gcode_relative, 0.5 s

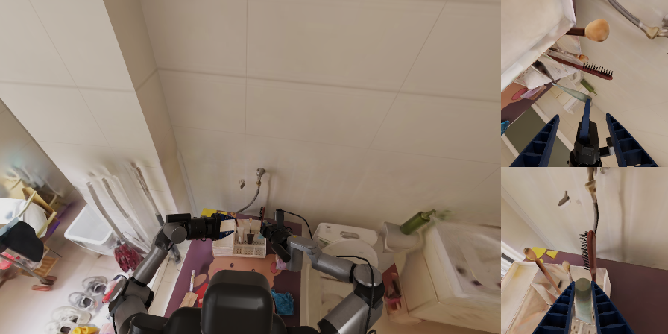R 529 -119 192, 74 37 -56, 27 -93 -26, 20. L 498 42 218, 42 -78 -46, 71 -4 71, 57. Camera -69 -50 1229, 68 2 -73, 6 -100 3

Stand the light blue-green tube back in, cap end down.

T1 G91 G1 X-5.5 Y-15.0 Z35.9 A27.4 B5.6 C-13.0 S6.9
T2 G91 G1 X0.0 Y0.0 Z0.0 A0.0 B0.0 C0.0 S57.5
